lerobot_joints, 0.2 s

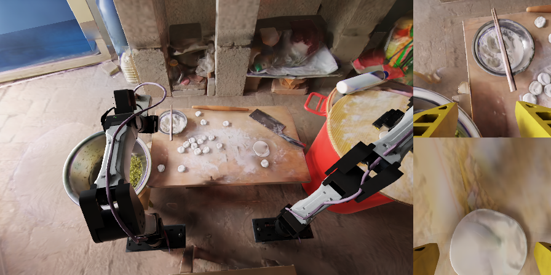R joints -58 102 113 -77 1 1, 208 -572 269, 20 -36 -91, -86 -51 1, 78. L joints 6 80 69 -40 9 11, 374 245 204, 62 -9 -78, -14 -99 0, 48. Camera -130 49 852, 54 -3 -84, -7 -100 -1
{"right_j1.pos": -58.1, "right_j2.pos": 101.9, "right_j3.pos": 112.8, "right_j4.pos": -76.7, "right_j5.pos": 1.2, "right_j6.pos": 0.7, "right_grip.pos": 83, "left_j1.pos": 6.3, "left_j2.pos": 80.5, "left_j3.pos": 68.6, "left_j4.pos": -40.3, "left_j5.pos": 9.1, "left_j6.pos": 11.4, "left_grip.pos": 51}

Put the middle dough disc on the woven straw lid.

{"right_j1.pos": -58.5, "right_j2.pos": 101.9, "right_j3.pos": 112.2, "right_j4.pos": -75.8, "right_j5.pos": 0.0, "right_j6.pos": 0.1, "right_grip.pos": 84, "left_j1.pos": 6.3, "left_j2.pos": 80.5, "left_j3.pos": 68.6, "left_j4.pos": -40.3, "left_j5.pos": 9.1, "left_j6.pos": 11.4, "left_grip.pos": 52}
